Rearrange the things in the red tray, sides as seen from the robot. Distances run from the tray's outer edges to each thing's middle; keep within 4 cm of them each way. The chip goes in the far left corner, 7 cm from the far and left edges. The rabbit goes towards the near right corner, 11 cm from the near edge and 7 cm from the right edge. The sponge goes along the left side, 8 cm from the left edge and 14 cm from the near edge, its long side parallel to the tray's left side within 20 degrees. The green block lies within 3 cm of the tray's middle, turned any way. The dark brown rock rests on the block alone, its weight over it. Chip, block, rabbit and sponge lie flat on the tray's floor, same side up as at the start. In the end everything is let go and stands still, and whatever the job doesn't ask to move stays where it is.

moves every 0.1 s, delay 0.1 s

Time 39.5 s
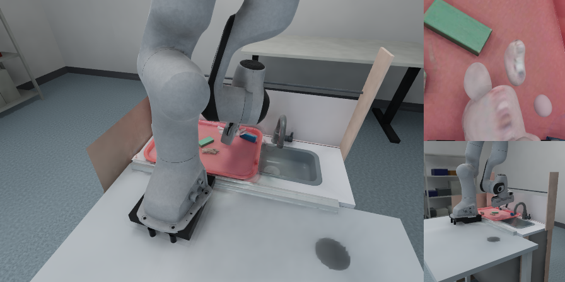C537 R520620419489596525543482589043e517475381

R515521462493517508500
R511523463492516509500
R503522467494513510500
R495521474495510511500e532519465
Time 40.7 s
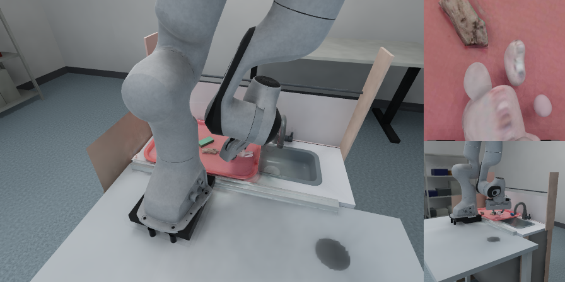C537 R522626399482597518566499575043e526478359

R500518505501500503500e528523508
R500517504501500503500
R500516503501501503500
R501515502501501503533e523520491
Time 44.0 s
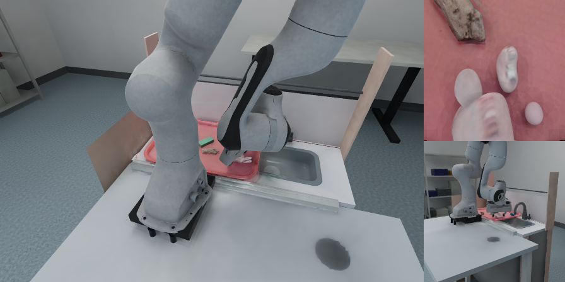C537 R521631400479596518566500575075e533484360

R502480502496501497500
R503482504491502493500e464471513
R503486503487504491500
R506488502485508489500e466476534
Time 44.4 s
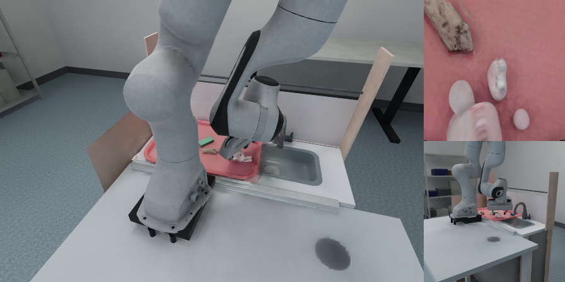C537 R522628402482597513568502573075e527479362

R510488507485510488500
R513484513489514489500
R515480515492518491500
R513484520495521493500
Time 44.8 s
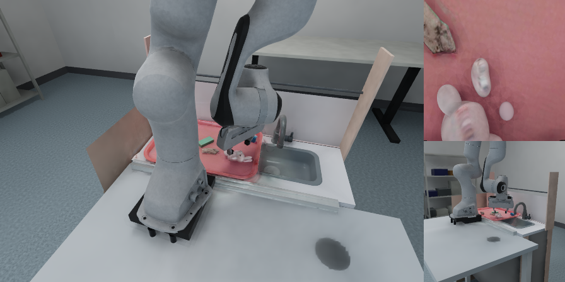C537 R524624405493600501577505564075e518473371

R510490522495521494500
R506496516497515496500
R506501518497514497500
R508504519498513497500
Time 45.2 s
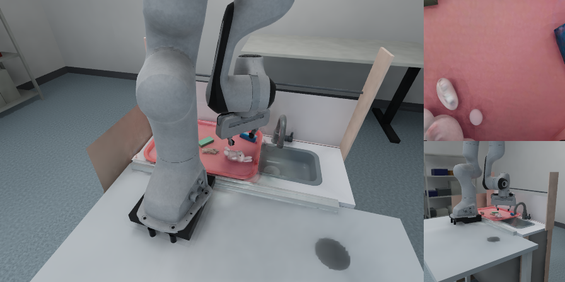C537 R526621411500600497588502548075e510470374

R511505520498513497500
R510505519499510498500
R510505517499509499500
R509505515499509500500
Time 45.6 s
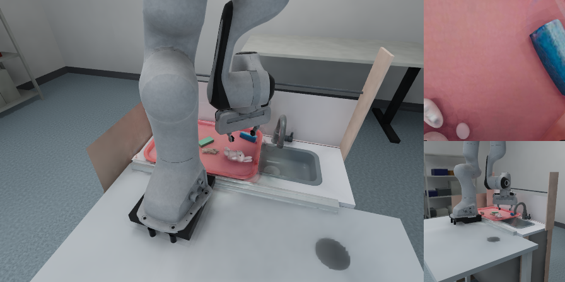C537 R527620415504600494593499538075e509470377

R509505514499509500500
R508504514500509500500
R508504515500509500500
R507505513500508501500
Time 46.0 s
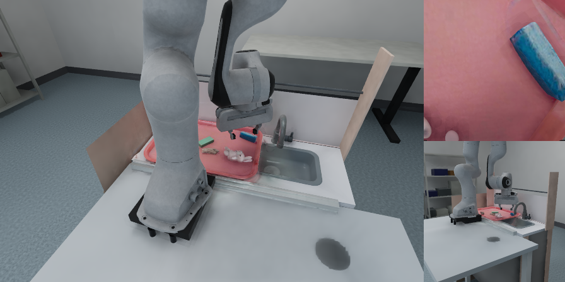C537 R529620417506600493595497530075e509470378

R505505511500505501500
R504506509500503502500
R503506507500502502500
R502506507
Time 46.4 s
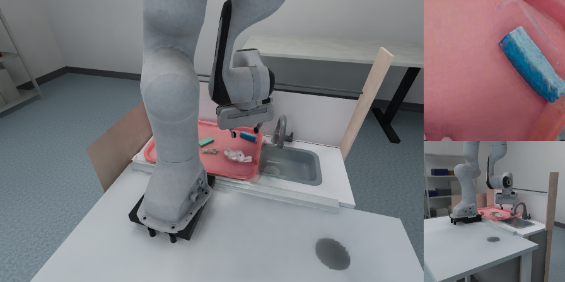C537 R530620418507599492597496525075e508470379

R502506507
R502506507
R501506505
R500506503
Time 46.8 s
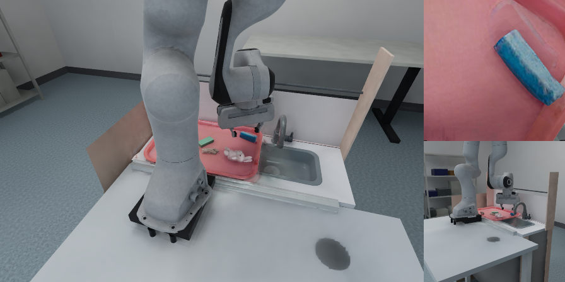C537 R531620419506599492597496524075e509470379

R499504501
R500502500
hold
R501498498
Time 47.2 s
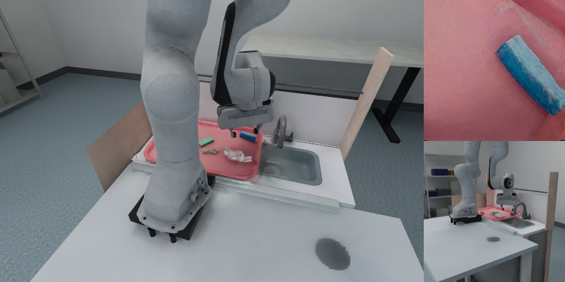C537 R530622420504600492597498524075e512471379

R501498498
R501498498
R501498498
R501498498
R501498498
R501498498
R501498498
R501498498
R501498498
R501498498
R501498498
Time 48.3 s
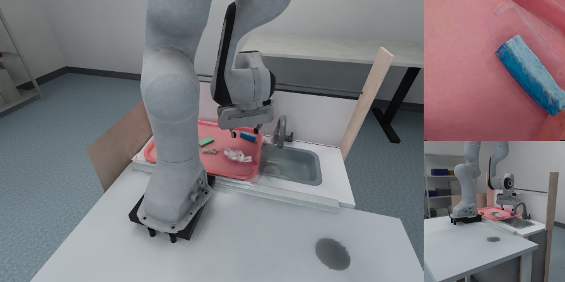C537 R530622420504600492597498524075e512471379

R500498499
R500498499
R499499499
R498499499
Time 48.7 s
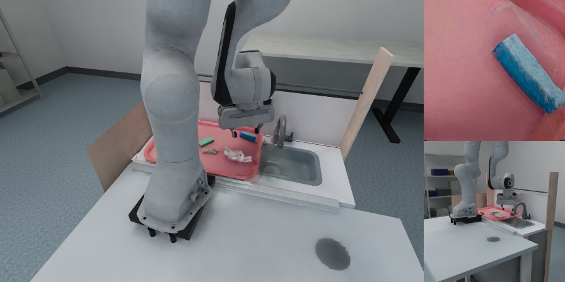C537 R531621420505600492597497524075e512471379

R498500498
R498500499
hold
hold
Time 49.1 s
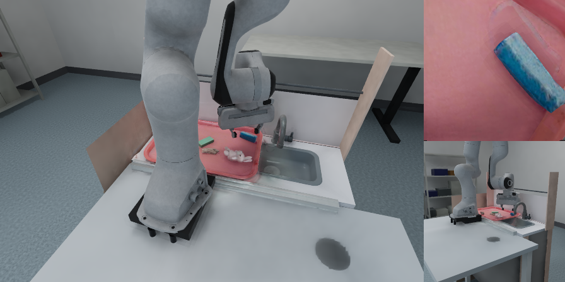C537 R531621420505600492597498524075e511471379

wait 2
R499503507503503500500
R498507515506505499500
R498511527511510499500
R499516537513513499500
R500518534511511501500
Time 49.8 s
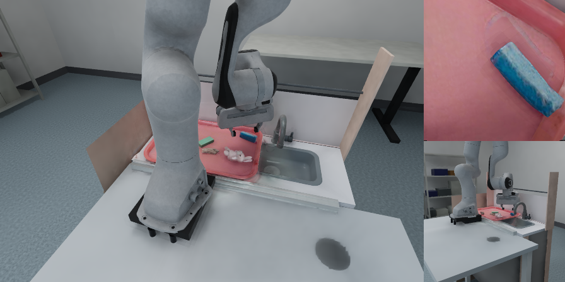C537 R530620422507600498598493519075e512472380

R502521535509510504500
R503522533509510506500
R503521531509509506500
R503520527508508506500
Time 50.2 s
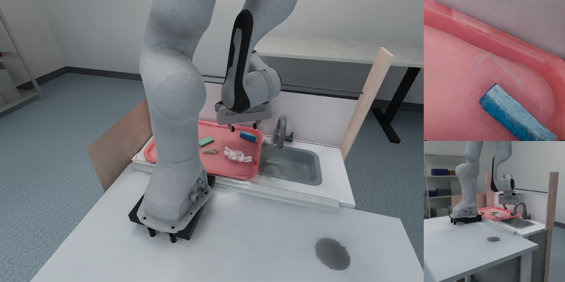C537 R530622430508599508599492509075e516475384

R502522521505506505500
R501523516503504504500
R500524513502503504500
R499523512502502504500
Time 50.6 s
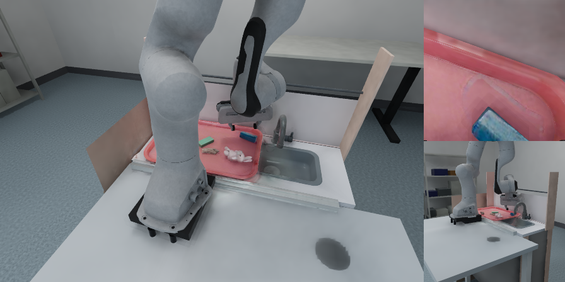C537 R531624434506599512600493503075e521478386

R499522511501502503500
R500522511501502503500
R500520510501501503500
R500519510
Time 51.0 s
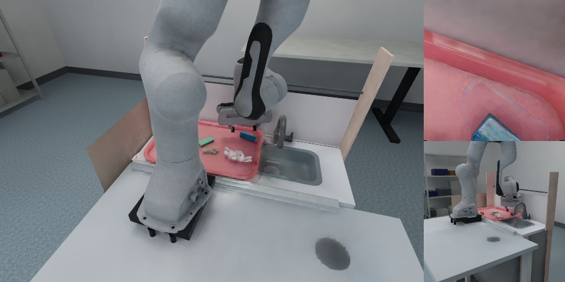C537 R531627435505599512600495503075e524481387

R500517509
R500515508
R500514508
R499513507
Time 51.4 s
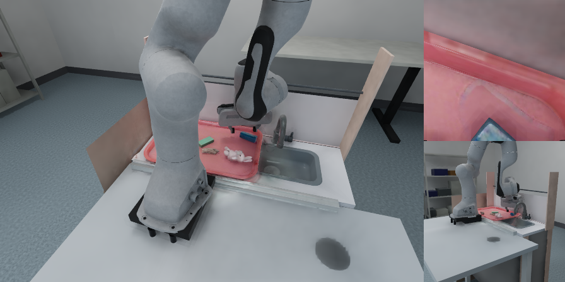C537 R531628435504599513600495503075e526482387

R499512507
R498510505
R498507503
R499503501
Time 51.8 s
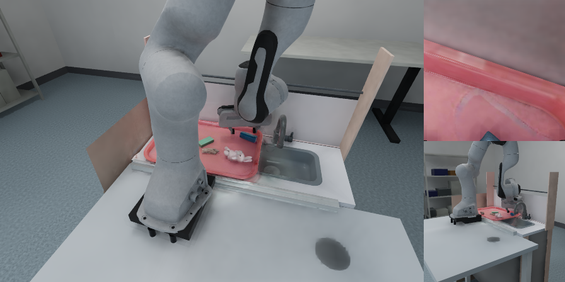C537 R531631437503599513600497502075e528485388

hold
R500497499
R500496499
R500496499
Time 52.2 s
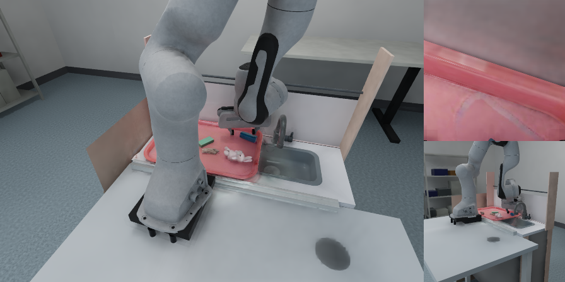C537 R531632438502599513600498502075e529486389

R500497498
R501497498
R501497498
R501496499
R501496499
R500497499
R500497498
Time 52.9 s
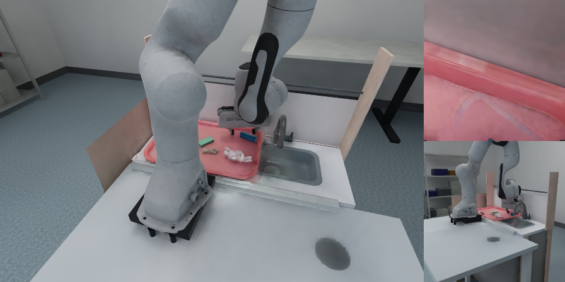C537 R531632438503599513600497502075e529486389

R499498498
R498499498
R497500498
R498500498
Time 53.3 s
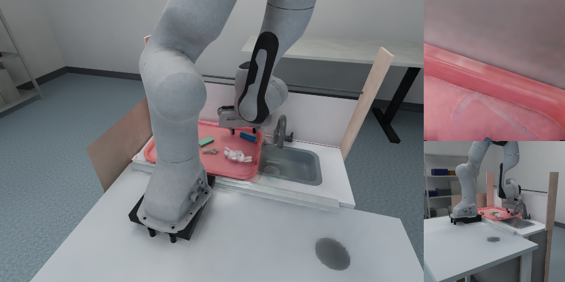C537 R532631438503599513600497502075e529485389

hold
hold
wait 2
R499500496500497499500
R497500492500493499500
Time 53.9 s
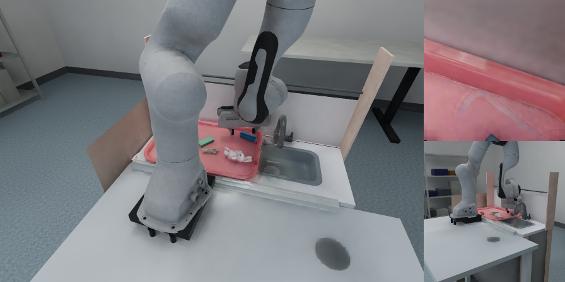C537 R531631437503599513600497502075e528485388

R495500488500490498500
R495500486500489499500
R495500485500489499500
R496500485500489499500
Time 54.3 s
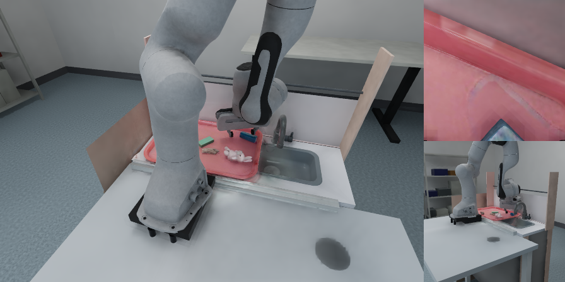C537 R530631434503599513599495511075e529485388

R496499486500488498500
R496499487500489498500
R497499490500491499500
R497499491500491499500
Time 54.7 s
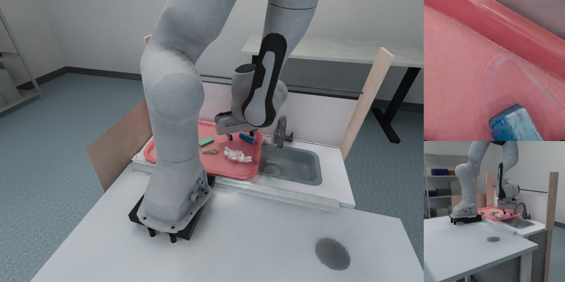C537 R528631430504599513598494521075e529484386

R498500491500490499500
R498500491500490499500
R499501493500492499495
R500502495500494500495
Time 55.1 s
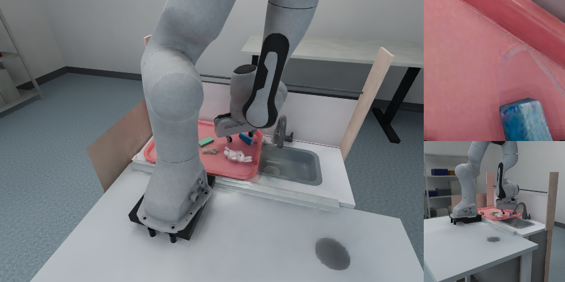C537 R527631428504599513596493528073e529484385

R500502497500496500495
R500502498501496500495
R500502498501497500495
R500502498501497501495
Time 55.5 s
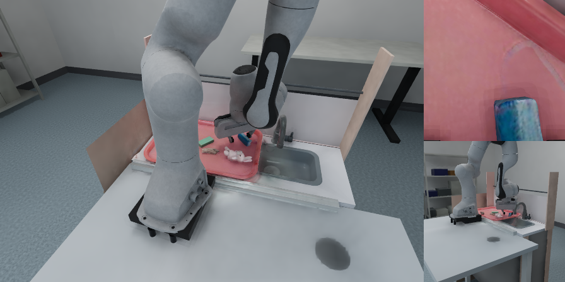C537 R527632427504599513595492530059e529484385

R500502498500498501495
R500502499500498501495
R499502499500498501495
R499502499500499501495
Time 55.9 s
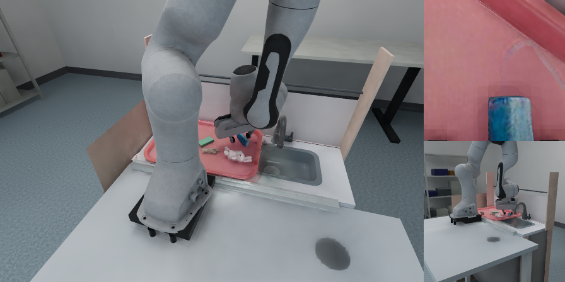C537 R527631427504599513595492531049e529484384

R499502499500499501495
R500502500500499501495
R500502500500500501495
R499502501500500501495
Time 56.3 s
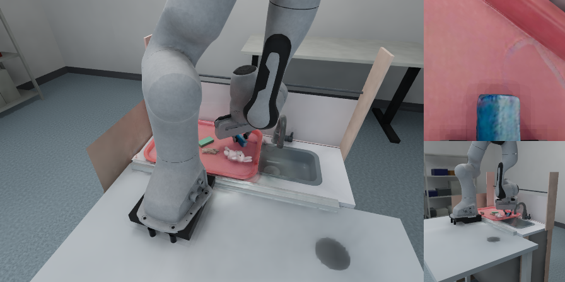C537 R528631427504599513594492532033e529484384

R499502501500500501495
R499502501500500501495
R499502501500500501495
R499502501500500501495
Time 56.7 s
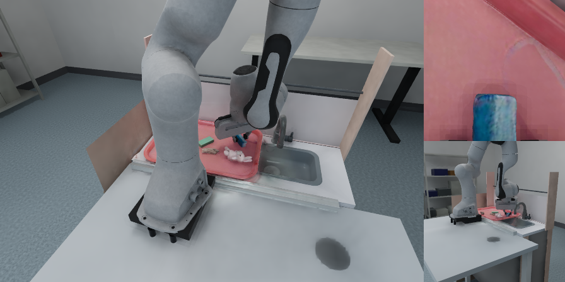C537 R527632427504599513594492532022e529484384

R500502501500500501495
R501501501500501501495
R501501501501501501495
R502500501501501500495
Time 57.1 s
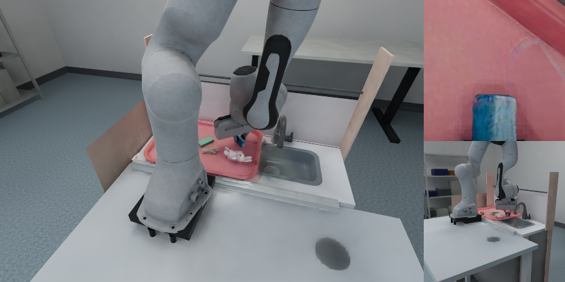C537 R527632426503599513594493533014e530484384

R502500502500501500495
R502500502500500500495
R501500502500500500508
hold
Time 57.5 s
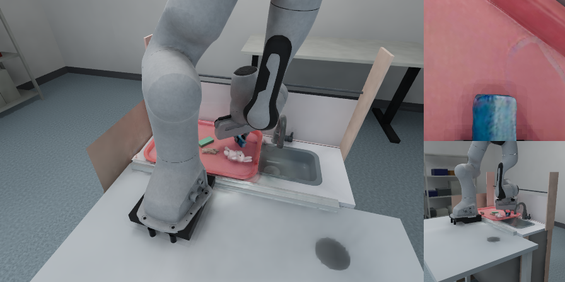C537 R527632427503599513594493532014e530484384

hold
hold
hold
R499497501
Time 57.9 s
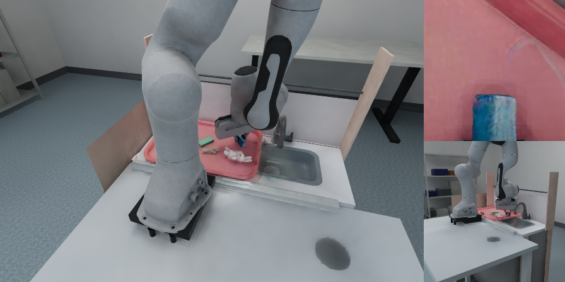C537 R527632427503599513595493532014e530485384

R499493501
R496487501
R494480500500501499500
R486476499499504499500
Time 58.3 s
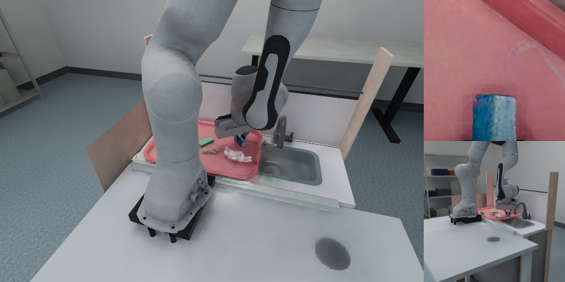C537 R527632427501599513595495532014e529484385

R478474497498506498500
R466474495497509498500
R456475493496511498500
R456478492496513497500
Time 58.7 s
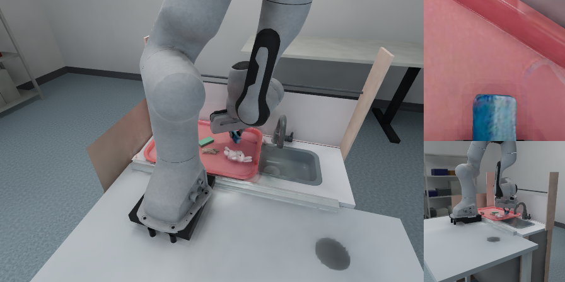C537 R521628429498599512597498526014e525481386

R454480492495514497500
R454483491494515496500
R458485491494514496500
R457487490494515495500
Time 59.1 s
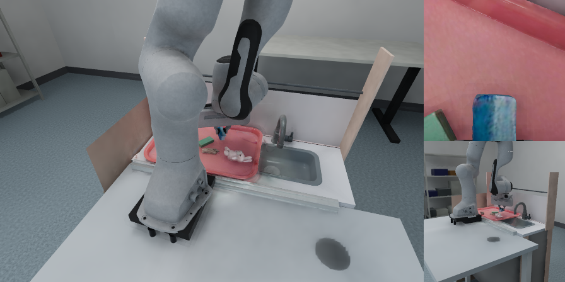C537 R507625429496600509599503514014e518477388

R456488489494515495500
R460489489495514495500
R459491489494514495500
R458494489494515495500
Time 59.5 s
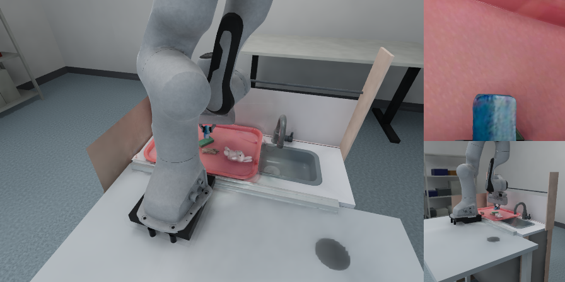C537 R493624430495600505600505500014e513475391

R461495489495514494500
R460498489494514494500e468491511
R459500489494514495500
R462501490494513495500
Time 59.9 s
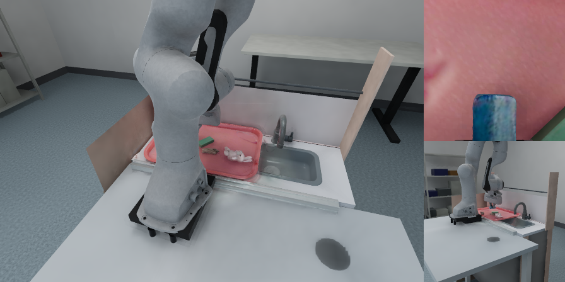C537 R480624429494600500599506486014e508475395

R466505489495511495500
R472509489495510495500
R478512489495509496500
R481514491495507497500
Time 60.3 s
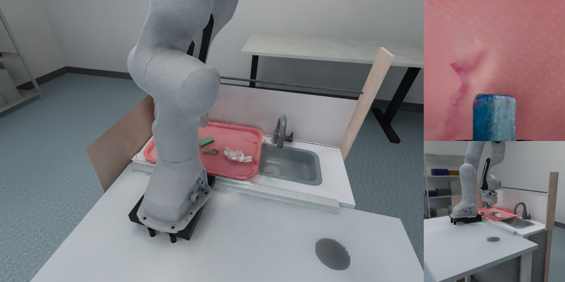C537 R470624428496600497597503476014e503475400

R485513494496506498500
R487512496497505498500
R490509497498504498500
R494510497499502497500
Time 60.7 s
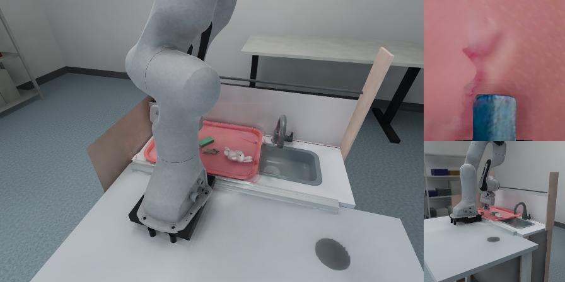C537 R465627427495600493596502471014e505478404

R496510497500501497500
R498510497500501497500
R499510497500501497500
R501510497500501497500
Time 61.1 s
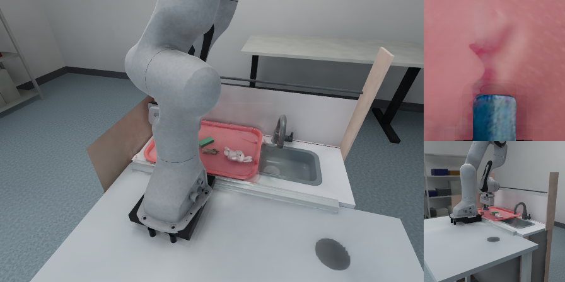C537 R463629427495600492595503470014e506480407

R501508496500501497500
R502507496500500497500
R502505496500500497540
R502504497501500496540
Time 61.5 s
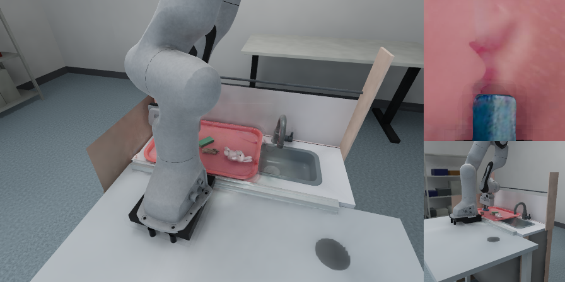C537 R463631427494600492595503469020e508482408

R502504497501500496529
R502503497501500496507
R501503497
R501502499
